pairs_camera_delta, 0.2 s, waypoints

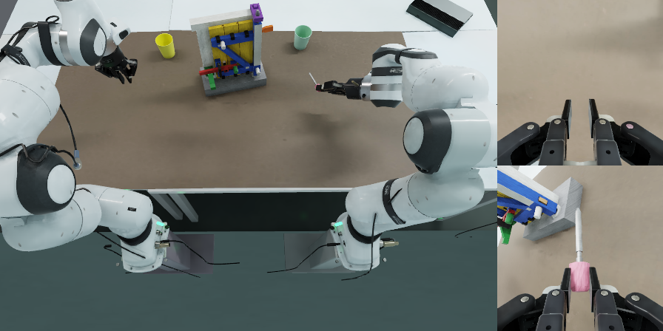R 279 -300 1123, -76 -18 63, 63 4 78, 20. L -425 -299 1002, -1 31 95, 100 -8 4, 22. Camera 1034, 0 -40 -92

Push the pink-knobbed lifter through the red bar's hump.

R: position x=-42 y=+4 z=-8 rotation rx=-3.0 ry=-4.4 rz=+4.2 grip=-20 | L: grip=+1
